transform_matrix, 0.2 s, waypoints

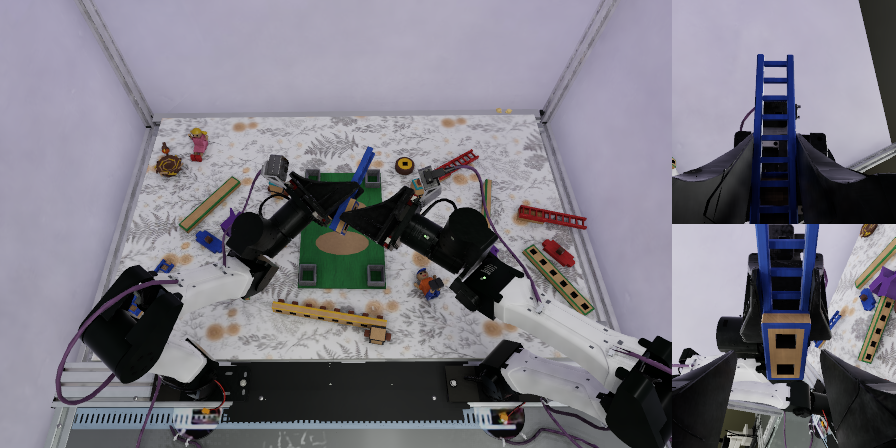R 221 -9 304, 57 82 5, 37 -20 -91, 65. L 275 -8 318, 56 -73 39, -35 22 91, 31. Camera -169 11 944, 51 1 -86, 1 -100 -1
right matrix: 0.735 0.365 0.572 0.221 -0.537 -0.203 0.819 -0.009 0.415 -0.909 0.047 0.304; gripper: 0.065
left matrix: 0.749 -0.350 0.562 0.275 0.649 0.216 -0.730 -0.008 0.134 0.911 0.389 0.318; gripper: 0.031

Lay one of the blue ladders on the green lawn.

right matrix: 0.747 0.351 0.565 0.219 -0.519 -0.223 0.825 -0.009 0.416 -0.909 0.016 0.296; gripper: 0.066
left matrix: 0.732 -0.356 0.581 0.281 0.669 0.215 -0.712 -0.005 0.129 0.909 0.395 0.319; gripper: 0.000
